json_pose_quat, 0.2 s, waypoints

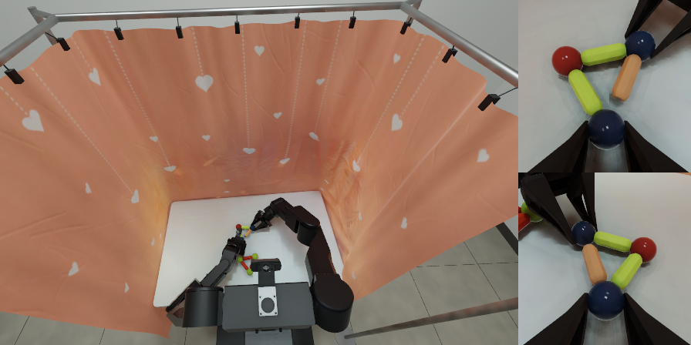R 462 44 28, -39 78 -48, 88 47 4, 33. L 383 119 23, 66 -24 -71, -34 -94 0, 33. Camera -117 26 1252, 63 -2 -78, -3 -100 -1
{"right": {"position": [0.462, 0.044, 0.028], "rotation": [0.426, -0.434, -0.744, -0.277], "gripper": 0.033}, "left": {"position": [0.383, 0.119, 0.023], "rotation": [0.065, 0.912, -0.159, 0.374], "gripper": 0.033}}

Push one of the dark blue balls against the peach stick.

{"right": {"gripper": 0.023}, "left": {"position": [0.383, 0.119, 0.024], "rotation": [0.065, 0.911, -0.159, 0.375], "gripper": 0.026}}
